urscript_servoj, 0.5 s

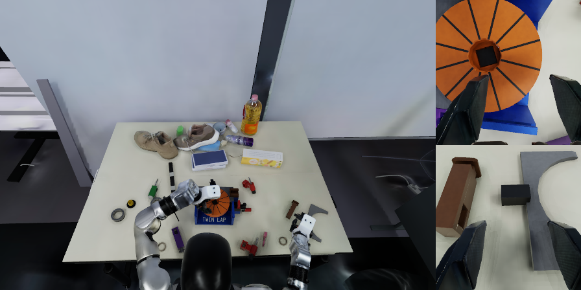R joints -13 -43 -19 6 51 42 -16, 328 -392 27, 77 -36 -53, -43 -90 -1, 53. L joints -95 41 -59 10 -36 62 -60, 328 17 132, 10 -48 -87, -98 -19 0, 54. Camera -84 -17 987, 66 2 -75, 7 -100 3
servoj([-0.2343, -0.7537, -0.3392, 0.1133, 0.8890, 0.7411, -0.2731]) # right
rq_move(97) # right
servoj([-1.6499, 0.7226, -1.0345, 0.1754, -0.6271, 1.0844, -1.0528]) # left
rq_move(93) # left

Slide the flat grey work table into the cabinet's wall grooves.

servoj([-0.2416, -0.7553, -0.3352, 0.1102, 0.8852, 0.7389, -0.2737]) # right
rq_move(94) # right
servoj([-1.6596, 0.7221, -1.0351, 0.1837, -0.6356, 1.0824, -1.0666]) # left
rq_move(96) # left
